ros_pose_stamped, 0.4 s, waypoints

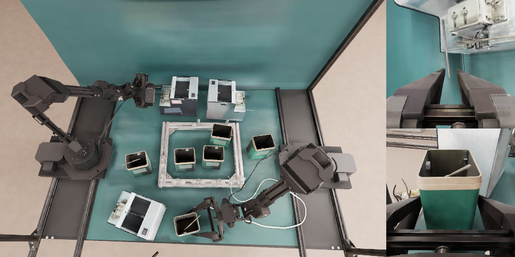R -254 1 79, -24 97 -9, 97 24 -1, 69. L 327 208 99, 58 -53 -62, -71 5 -70, 14. Camera -315 4 979, 45 1 -89, 4 -100 1
right_pose: {position: {x: -0.2536, y: 0.0011, z: 0.0788}, orientation: {x: -0.460, y: -0.578, z: -0.413, w: 0.533}}
right_gripper: {position: 0.0692}
left_pose: {position: {x: 0.3267, y: 0.2084, z: 0.0985}, orientation: {x: -0.542, y: 0.718, z: -0.428, w: 0.083}}
left_gripper: {position: 0.0139}

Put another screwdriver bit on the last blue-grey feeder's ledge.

right_pose: {position: {x: -0.2539, y: 0.0013, z: 0.0709}, orientation: {x: -0.460, y: -0.583, z: -0.412, w: 0.529}}
right_gripper: {position: 0.0698}
left_pose: {position: {x: 0.2814, y: 0.1758, z: 0.1417}, orientation: {x: -0.460, y: 0.775, z: -0.423, w: 0.094}}
left_gripper: {position: 0.0141}
